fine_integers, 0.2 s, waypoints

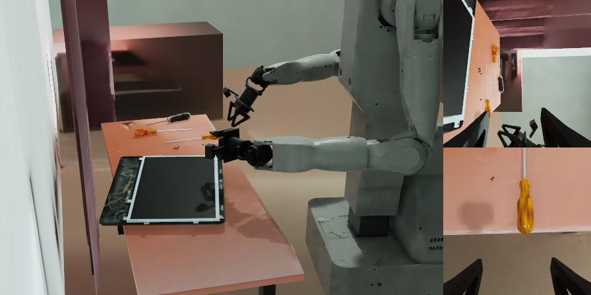R 496 -297 78, 56 9 -82, 14 -99 -1, 63. L 590 107 166, 61 -79 -8, 1 -9 100, 48. Base. Camera 671 1826 877, -6 -92 -39, -100 6 0
49555,-29675,7771,-29485,-2098,-9133,6326,58974,10658,16573,16002,5064,5395,4755,0,0,0

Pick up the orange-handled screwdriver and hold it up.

49553,-29673,7768,-29488,-2104,-9129,6440,58973,10659,16565,16004,5069,5418,4945,1009,1,0
